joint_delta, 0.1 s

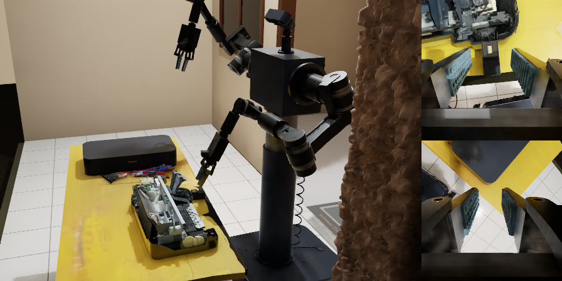R joints 52 1 -105 101 124 -19, 307 -500 436, 29 0 -96, 59 -79 18, 27. L joints 24 74 -106 -39 87 -79, 404 69 81, 46 -5 -89, -20 -98 -5, 48. Camera 950 1675 873, -32 -88 -34, -94 35 0

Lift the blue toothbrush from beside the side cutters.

R500500500500500500501 L496515502513508571501
